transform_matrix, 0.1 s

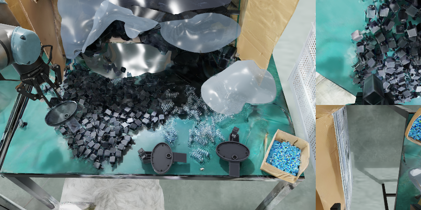R 372 -542 411, 47 -1 -88, 2 100 0, 88. L 478 363 168, -34 -32 -88, 69 -73 0, 31. Camera -1 -4 842, 56 7 -82, 4 -100 -5
right matrix: -0.882 0.020 0.471 0.372 0.016 1.000 -0.012 -0.542 -0.471 -0.003 -0.882 0.411; gripper: 0.088
left matrix: 0.640 0.689 -0.340 0.478 0.610 -0.725 -0.320 0.363 -0.467 -0.002 -0.884 0.168; gripper: 0.031

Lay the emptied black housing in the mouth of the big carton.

left matrix: 0.590 0.744 -0.314 0.478 0.658 -0.669 -0.346 0.344 -0.467 -0.002 -0.884 0.184; gripper: 0.000
